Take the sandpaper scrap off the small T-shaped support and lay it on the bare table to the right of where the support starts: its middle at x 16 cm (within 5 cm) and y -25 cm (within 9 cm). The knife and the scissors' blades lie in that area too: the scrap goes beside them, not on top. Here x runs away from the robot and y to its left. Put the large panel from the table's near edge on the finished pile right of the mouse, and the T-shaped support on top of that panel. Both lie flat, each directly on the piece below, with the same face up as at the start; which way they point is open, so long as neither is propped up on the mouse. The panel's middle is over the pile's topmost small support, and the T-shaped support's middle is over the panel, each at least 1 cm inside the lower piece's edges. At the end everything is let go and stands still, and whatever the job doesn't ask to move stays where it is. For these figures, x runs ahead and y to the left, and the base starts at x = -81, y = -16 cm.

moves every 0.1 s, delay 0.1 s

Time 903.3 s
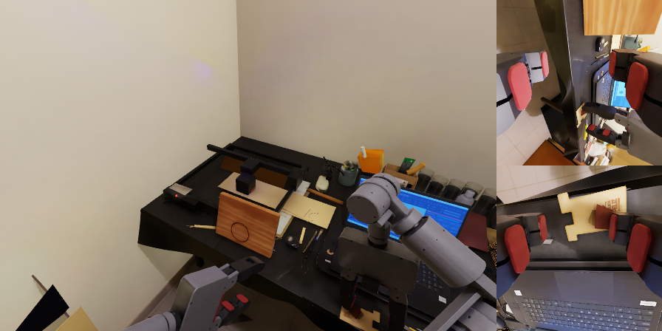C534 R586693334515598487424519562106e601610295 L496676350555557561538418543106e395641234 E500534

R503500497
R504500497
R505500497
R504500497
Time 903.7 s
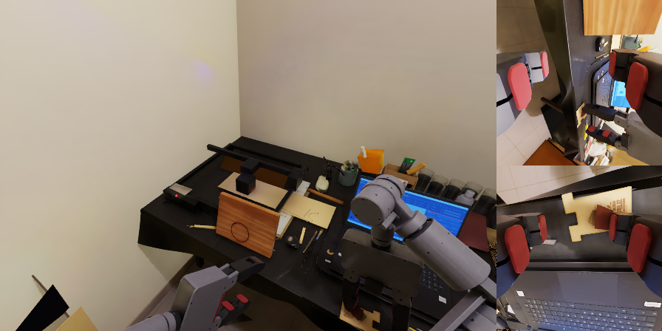C534 R588693333515598487424520562106e603611294 L496676350555557561538418543106e395641234 E500534

R503500497
R503499497e509499499
R504499497e510499499
R504500497
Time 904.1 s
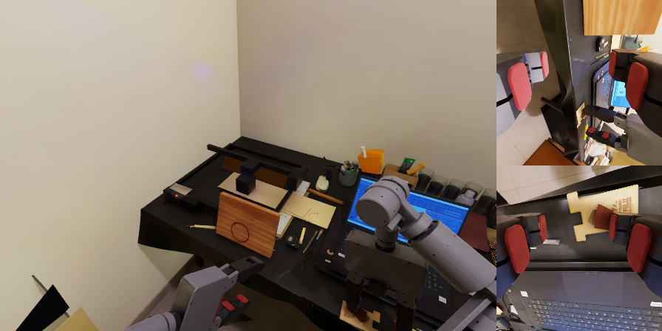C534 R590692332515598487424520562106e605611293 L496676350555557561538418543106e395641234 E500534

R503500498
R503500497
R503500497
R503500497
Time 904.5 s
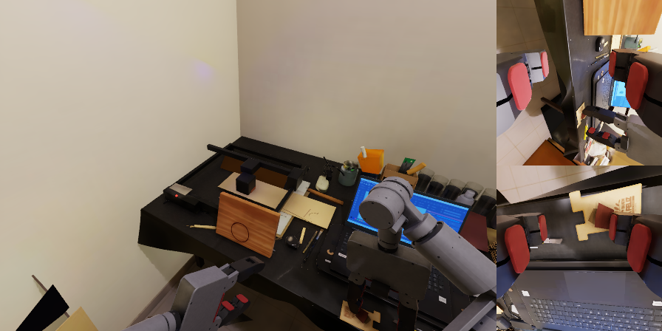C534 R591693331515598488424519562106e606612293 L496676350555557561538418543106e395641234 E500534

R503500497
R503500498e509499499
Re508498500
hold
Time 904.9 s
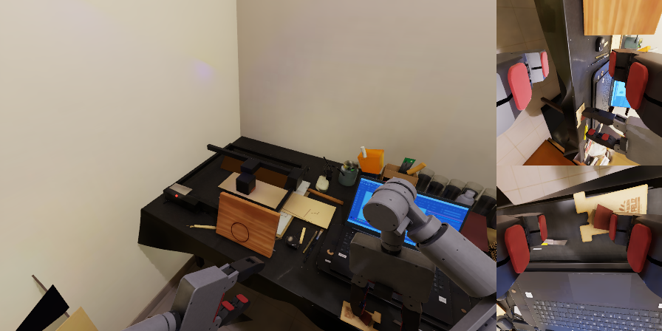C534 R592693330515598487424520562106e608612292 L496676350555557561538418543106e395641234 E500534

hold
hold
R498499499500498500500
R496500498500497500500
R495500497500496500500
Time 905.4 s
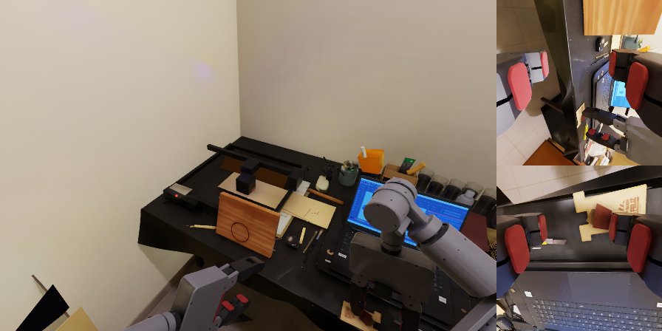C534 R591693330515598488424519561106e608612292 L496676350555557561538418543106e395641234 E500534

R496500496500495500500
R497500495500495500500
R499500494500496500500
R505500493e512500497
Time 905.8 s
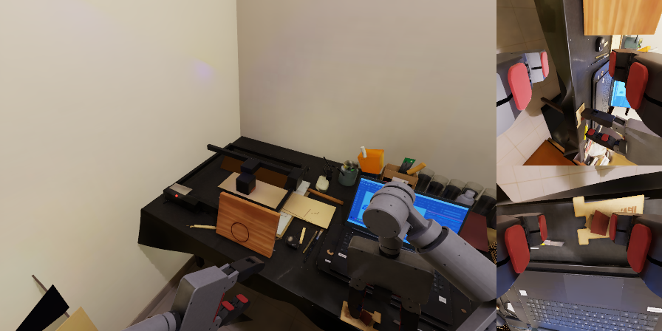C534 R589693328516598489419519556106e609613291 L496676350555557561538418543106e395641234 E500534

R510500493e516499496
R511500493
R511500493
R507500495
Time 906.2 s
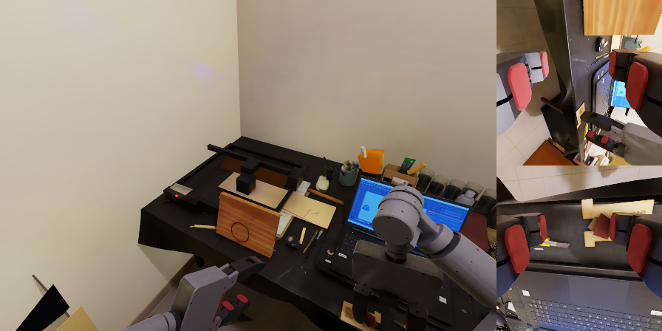C534 R594693325516598490419519555106e613613290 L496676350555557561538418543106e395641234 E500534

R506499496
R508499495e513498497
R508500495e515497497
R507500495
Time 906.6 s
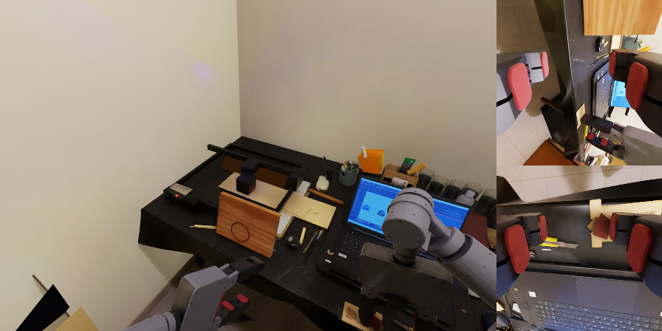C534 R597692323516598489419520555106e617613288 L496676350555557561538418543106e395641234 E500534

R506500496
R506500496
R505500496
R503500498e510495500
